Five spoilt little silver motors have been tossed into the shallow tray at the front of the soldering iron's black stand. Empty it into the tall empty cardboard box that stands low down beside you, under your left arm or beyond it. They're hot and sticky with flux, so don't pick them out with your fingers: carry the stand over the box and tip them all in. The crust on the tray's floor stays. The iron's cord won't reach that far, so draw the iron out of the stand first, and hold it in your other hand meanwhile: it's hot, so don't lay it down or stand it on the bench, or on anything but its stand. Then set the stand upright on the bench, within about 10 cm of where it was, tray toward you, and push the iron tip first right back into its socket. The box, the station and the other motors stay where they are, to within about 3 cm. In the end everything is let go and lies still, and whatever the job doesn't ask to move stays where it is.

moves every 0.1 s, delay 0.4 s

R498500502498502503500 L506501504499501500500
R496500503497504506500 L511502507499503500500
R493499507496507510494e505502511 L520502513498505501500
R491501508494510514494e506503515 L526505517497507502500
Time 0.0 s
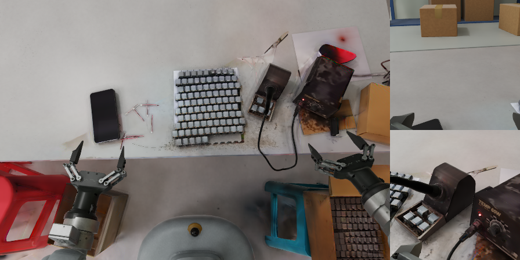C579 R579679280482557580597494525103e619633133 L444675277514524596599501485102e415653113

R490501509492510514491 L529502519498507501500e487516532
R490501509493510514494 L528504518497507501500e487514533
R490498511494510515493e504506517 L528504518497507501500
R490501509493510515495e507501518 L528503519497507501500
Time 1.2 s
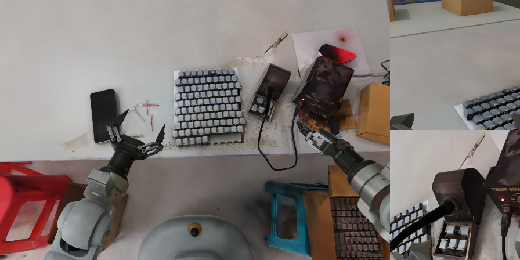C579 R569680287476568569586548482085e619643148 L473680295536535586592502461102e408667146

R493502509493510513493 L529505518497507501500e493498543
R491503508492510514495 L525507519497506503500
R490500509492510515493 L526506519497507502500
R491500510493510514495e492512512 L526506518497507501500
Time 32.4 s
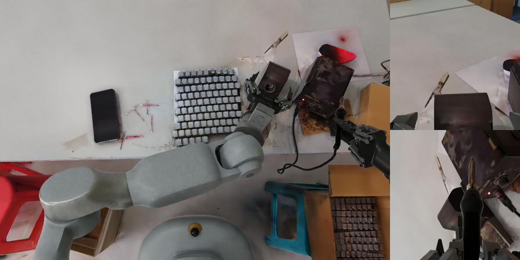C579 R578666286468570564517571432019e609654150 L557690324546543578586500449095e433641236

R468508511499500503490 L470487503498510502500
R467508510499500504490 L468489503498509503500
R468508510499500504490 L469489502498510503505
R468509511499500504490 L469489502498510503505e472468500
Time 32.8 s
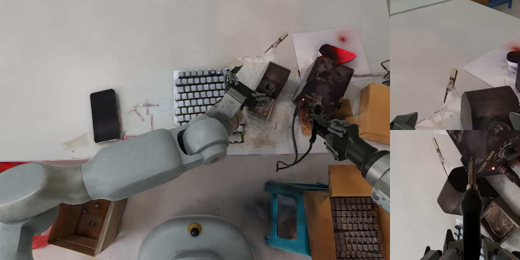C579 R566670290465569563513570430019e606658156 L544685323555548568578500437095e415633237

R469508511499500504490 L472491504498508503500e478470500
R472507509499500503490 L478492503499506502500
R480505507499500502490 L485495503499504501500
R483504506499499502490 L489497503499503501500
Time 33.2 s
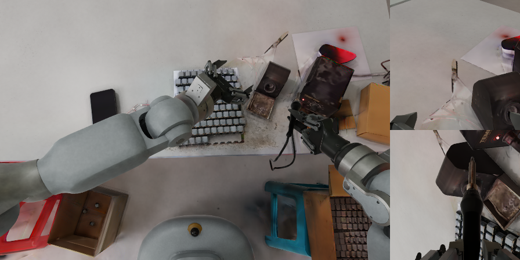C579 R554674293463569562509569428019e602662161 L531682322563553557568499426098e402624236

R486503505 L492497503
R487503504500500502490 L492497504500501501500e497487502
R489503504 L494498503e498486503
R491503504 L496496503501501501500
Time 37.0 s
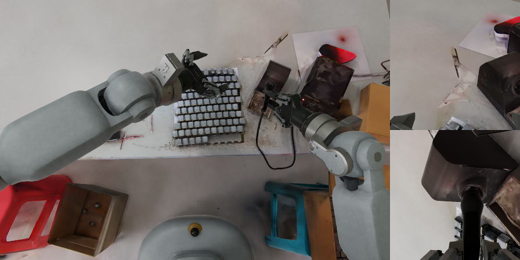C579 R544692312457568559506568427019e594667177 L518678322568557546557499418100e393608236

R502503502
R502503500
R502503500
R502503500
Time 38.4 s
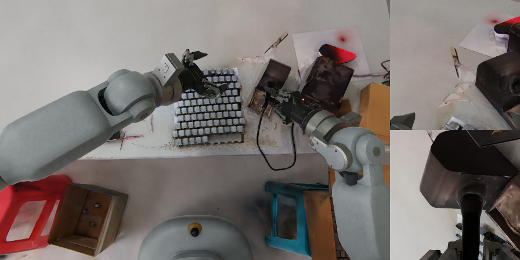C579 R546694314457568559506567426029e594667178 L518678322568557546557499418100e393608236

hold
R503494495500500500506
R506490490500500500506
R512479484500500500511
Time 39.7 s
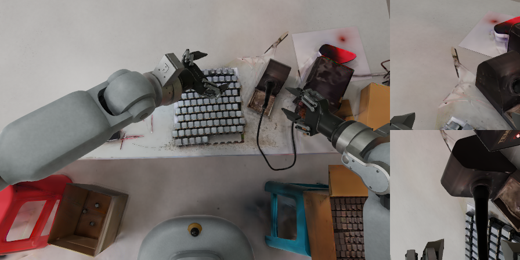C579 R554676304457568559506568427059e601663172 L518678322568557546557499418100e393608236

hold
hold
hold
hold
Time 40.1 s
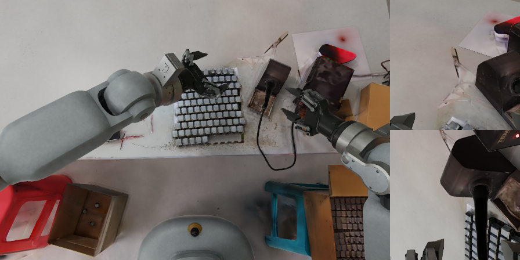C579 R554676304457568559506568427059e601663172 L518678322568557546557499418100e393608236

hold
hold
hold
hold
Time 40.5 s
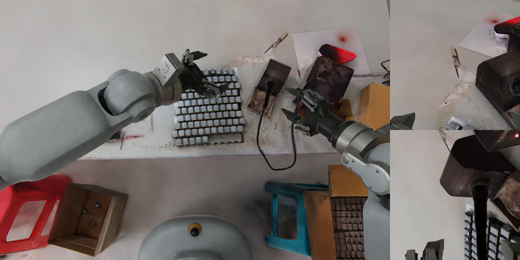C579 R554676303457568559506568427059e601663172 L518678322568557546557499418100e393608236

hold
hold
hold
hold
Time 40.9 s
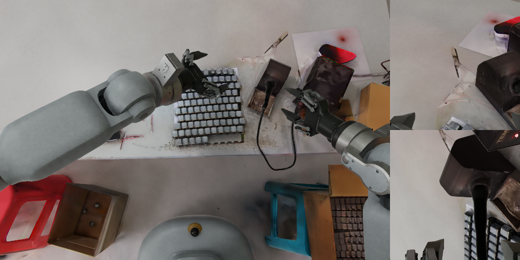C579 R554676303457568559506568427059e601663172 L518678322568557546557499418100e393608236

done
